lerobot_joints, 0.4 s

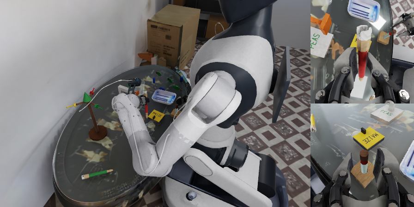R joints -57 -22 -28 -102 -38 22 -50, 239 -161 93, 69 69 -21, 71 -71 -1, 37. L joints 65 -57 -45 -97 28 -33 -49, 379 10 215, 6 -81 -58, -92 -27 29, 15. Camera -47 700 958, 34 -64 -69, -89 -47 0
{"right_j1.pos": -57.3, "right_j2.pos": -21.5, "right_j3.pos": -27.8, "right_j4.pos": -102.2, "right_j5.pos": -37.7, "right_j6.pos": 21.8, "right_j7.pos": -50.4, "right_grip.pos": 30, "left_j1.pos": 65.1, "left_j2.pos": -57.2, "left_j3.pos": -45.1, "left_j4.pos": -96.7, "left_j5.pos": 27.6, "left_j6.pos": -32.8, "left_j7.pos": -49.2, "left_grip.pos": 12}

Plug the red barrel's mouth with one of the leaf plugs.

{"right_j1.pos": -50.6, "right_j2.pos": -9.0, "right_j3.pos": -28.2, "right_j4.pos": -107.2, "right_j5.pos": -48.3, "right_j6.pos": 14.9, "right_j7.pos": -42.2, "right_grip.pos": 24, "left_j1.pos": 65.1, "left_j2.pos": -57.2, "left_j3.pos": -45.1, "left_j4.pos": -96.7, "left_j5.pos": 27.6, "left_j6.pos": -32.8, "left_j7.pos": -49.2, "left_grip.pos": 0}
